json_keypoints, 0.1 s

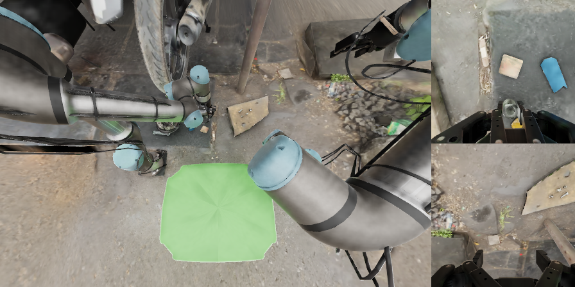R 373 -468 413, 48 0 -88, -3 100 -2, 88. L 316 84 62, 0 0 -100, 5 100 0, 27. Camera -110 6 744, 32 1 -95, 3 -100 -1
{"right": {"points": [314.7, -467.3, 518.1, 374.2, -521.3, 414.0, 371.1, -413.8, 412.0]}, "left": {"points": [316.4, 84.0, 181.6, 317.5, 107.6, 61.6, 315.1, 60.6, 61.6]}}

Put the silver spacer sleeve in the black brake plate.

{"left": {"points": [316.3, 83.4, 192.7, 316.8, 93.2, 72.7, 315.8, 73.1, 72.7]}}
